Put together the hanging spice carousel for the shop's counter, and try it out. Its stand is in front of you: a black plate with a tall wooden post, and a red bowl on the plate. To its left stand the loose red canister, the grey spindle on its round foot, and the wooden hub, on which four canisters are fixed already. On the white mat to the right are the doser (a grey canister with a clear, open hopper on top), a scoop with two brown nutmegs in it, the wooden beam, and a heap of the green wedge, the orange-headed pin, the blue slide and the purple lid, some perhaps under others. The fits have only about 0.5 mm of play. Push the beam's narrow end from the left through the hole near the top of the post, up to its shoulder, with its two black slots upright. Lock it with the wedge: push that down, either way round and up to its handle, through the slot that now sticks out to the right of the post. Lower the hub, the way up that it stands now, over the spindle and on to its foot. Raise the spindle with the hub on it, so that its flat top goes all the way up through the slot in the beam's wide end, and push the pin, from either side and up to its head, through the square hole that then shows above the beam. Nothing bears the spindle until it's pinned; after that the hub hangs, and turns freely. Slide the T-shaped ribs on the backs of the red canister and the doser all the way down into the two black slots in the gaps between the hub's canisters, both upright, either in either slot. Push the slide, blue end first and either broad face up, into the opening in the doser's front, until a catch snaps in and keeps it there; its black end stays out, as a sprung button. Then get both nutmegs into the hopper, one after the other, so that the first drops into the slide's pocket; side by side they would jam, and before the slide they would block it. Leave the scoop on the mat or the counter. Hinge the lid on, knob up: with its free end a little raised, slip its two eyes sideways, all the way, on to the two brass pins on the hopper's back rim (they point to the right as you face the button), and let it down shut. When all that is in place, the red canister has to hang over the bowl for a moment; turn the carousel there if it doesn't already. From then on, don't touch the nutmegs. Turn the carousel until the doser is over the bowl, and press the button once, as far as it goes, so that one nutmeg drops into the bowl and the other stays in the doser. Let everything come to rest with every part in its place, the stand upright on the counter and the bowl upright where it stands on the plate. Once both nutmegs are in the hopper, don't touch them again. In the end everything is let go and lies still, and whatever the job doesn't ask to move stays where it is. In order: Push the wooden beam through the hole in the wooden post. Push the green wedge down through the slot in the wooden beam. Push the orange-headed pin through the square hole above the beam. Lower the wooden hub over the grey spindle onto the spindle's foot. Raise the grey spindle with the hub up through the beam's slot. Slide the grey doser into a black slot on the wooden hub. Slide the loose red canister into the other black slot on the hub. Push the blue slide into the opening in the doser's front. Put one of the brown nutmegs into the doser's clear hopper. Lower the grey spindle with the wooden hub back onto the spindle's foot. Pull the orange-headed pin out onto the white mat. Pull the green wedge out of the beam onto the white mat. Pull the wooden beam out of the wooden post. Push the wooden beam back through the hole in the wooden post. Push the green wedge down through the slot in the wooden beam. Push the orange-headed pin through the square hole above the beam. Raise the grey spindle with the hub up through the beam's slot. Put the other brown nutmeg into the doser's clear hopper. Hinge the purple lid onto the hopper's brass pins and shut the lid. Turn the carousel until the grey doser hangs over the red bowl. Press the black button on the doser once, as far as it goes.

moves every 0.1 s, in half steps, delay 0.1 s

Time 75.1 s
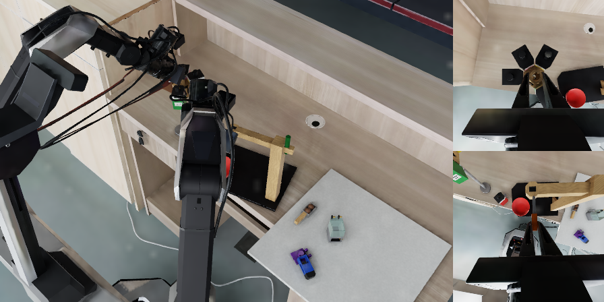C549 R496708437526582551590500456009 L465713506540573555582498443022

L498500499
L498490499500500500490
L500488498
L500486498
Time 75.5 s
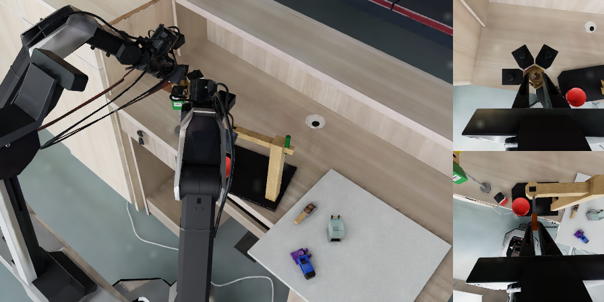C549 R496708437526582551590500456009 L465713506540573555582498443022

L500484498
L502484500
L502486500
L502490500
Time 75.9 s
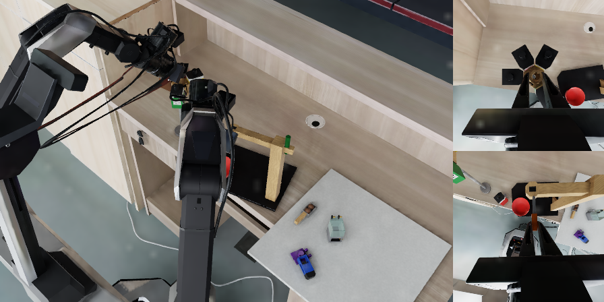C549 R496708437526582551590500456009 L465711506540573555582498443022

L502494500
L502496500
L502496500
hold
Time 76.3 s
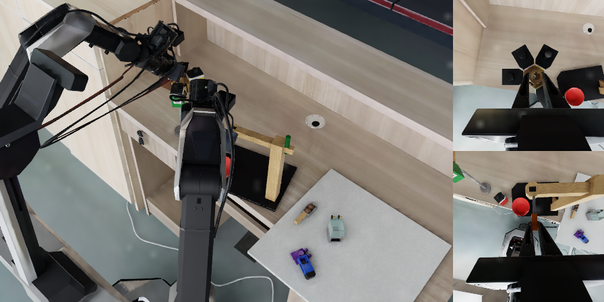C549 R496708437526582551590500456009 L465711506540573555582498443022

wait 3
L495502497499502502490
L490506494495506505490
L488508495496508507490
L489510499497506505490
L492512500499506504490
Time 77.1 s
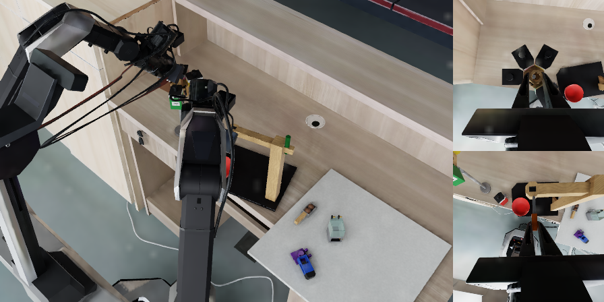C549 R496708437526582551590500456009 L464711504540575552581498441022

L492510502499504504490
L494508501
L495506503
L495506503
